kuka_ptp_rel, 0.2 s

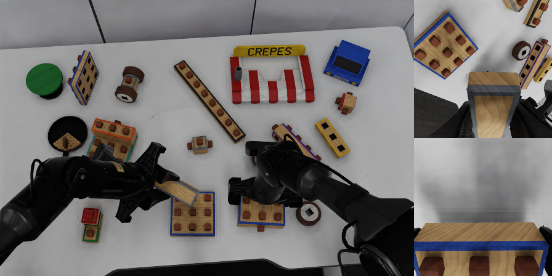R joints 30 104 -58 2 48 36, 266 -142 50, -1 3 -100, -11 -99 -3, 95. L joints -32 86 -59 -35 43 -60, 266 44 188, 17 -58 -80, 71 -49 50, 31. Camera 24 -13 940, 40 -2 -92, -6 -100 0

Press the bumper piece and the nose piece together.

R: PTP_REL {A1 0.49, A2 0.54, A3 -2.24, A4 4.46, A5 0.82, A6 0.78}
R: GRIP(54.4)
L: PTP_REL {A1 -0.12, A2 -4.25, A3 2.61, A4 0.31, A5 -0.31, A6 3.71}
L: GRIP(0.0)
